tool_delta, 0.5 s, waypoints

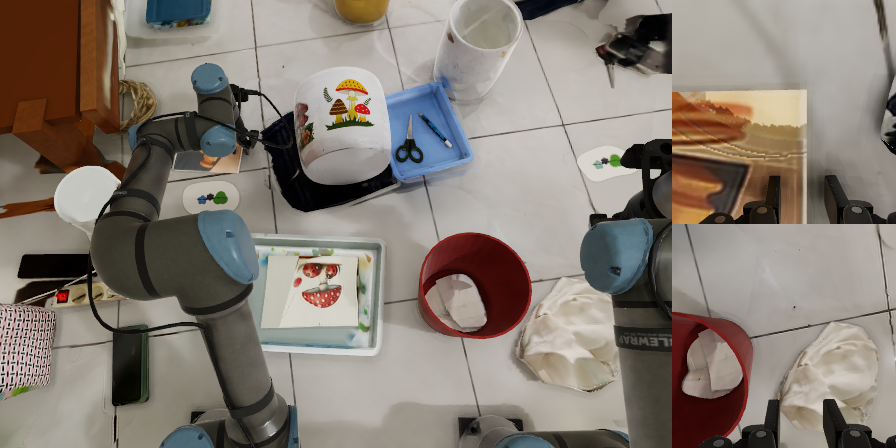R 428 728 219, 0 100 0, 100 0 -4, 32. L -308 1104 608, 0 100 0, 100 0 -6, 32. Camera 1117, -3 94 33, 100 4 0

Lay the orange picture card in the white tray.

R500500500500500500500 L499500498500500500468
